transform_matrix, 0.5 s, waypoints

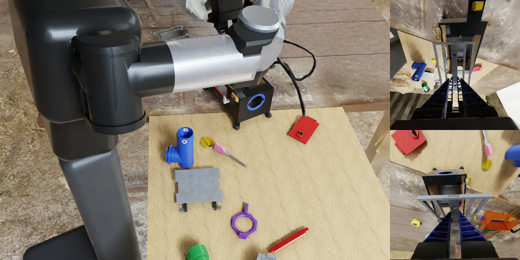R 444 47 200, 0 18 -98, -100 2 1, 18. L 446 100 235, -1 -35 -94, 100 -2 -1, 29. Camera -108 -718 895, 32 61 -73, 89 -46 0
right matrix: -0.022 -1.000 -0.002 0.444 -0.983 0.022 0.181 0.047 -0.181 0.006 -0.983 0.200; gripper: 0.018
left matrix: 0.018 1.000 -0.012 0.446 0.937 -0.021 -0.347 0.100 -0.348 -0.006 -0.938 0.235; gripper: 0.029

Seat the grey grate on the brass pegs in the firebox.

right matrix: -0.022 -1.000 -0.002 0.444 -0.983 0.021 0.182 0.047 -0.181 0.006 -0.983 0.200; gripper: 0.000
left matrix: 0.017 1.000 -0.018 0.445 0.942 -0.022 -0.334 0.084 -0.334 -0.011 -0.942 0.187; gripper: 0.028
